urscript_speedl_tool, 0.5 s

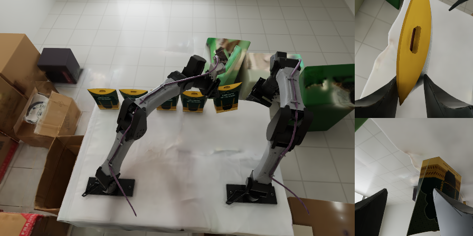R 344 786 596, -7 99 15, -57 8 -82, 64. L 178 782 606, 86 48 17, 29 -17 -94, 32. Camera 959, -1 86 51, 100 1 0

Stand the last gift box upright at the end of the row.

speedl(in_tool([0.000, 0.000, 0.000, 0.00, 0.00, 0.00]), a=5) # right
rq_move(66) # right
speedl(in_tool([-0.032, -0.022, 0.024, -0.02, -0.03, 0.26]), a=5) # left
rq_move(173) # left
